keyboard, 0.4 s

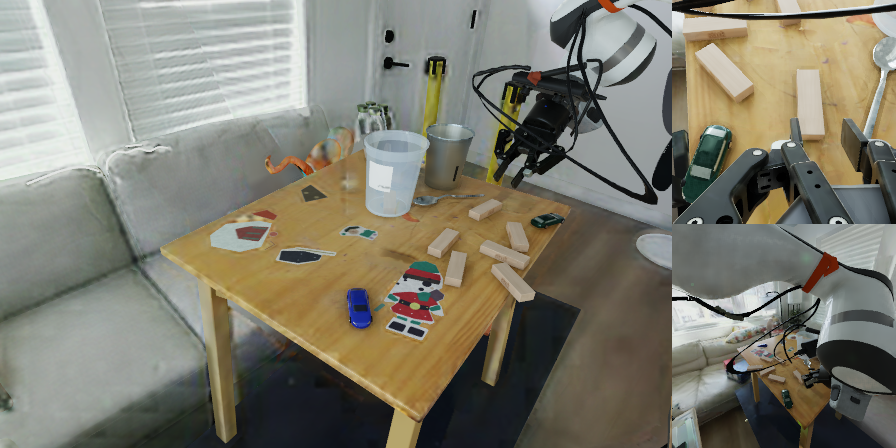R 338 360 769, -58 67 -47, -63 0 77, 37. Camera 420, 0 52 85, 100 0 0

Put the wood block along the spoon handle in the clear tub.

> a13 f20 s10 z6
